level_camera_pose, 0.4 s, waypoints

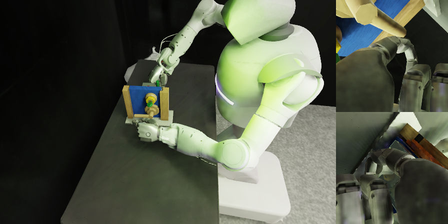R -59 748 876, 15 90 -40, 98 -17 -3, 0, tips -43 -88 190, -42 -92 190, -29 -73 101, -9 -76 96, 11 -84 87. L -154 745 668, -48 37 80, -86 -3 -50, 0, tips -37 93 187, -39 98 187, -23 80 98, -2 81 92, 15 86 84. Camera 826, 0 72 70, 100 0 0
R485687469515590460598483497000t500500500i500500500m500500500r500500500l500500500 L462686417452537580414497450000t500500500i500500500m500500500r500500500l500500500

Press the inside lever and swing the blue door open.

R485687467i500499501 L461686417
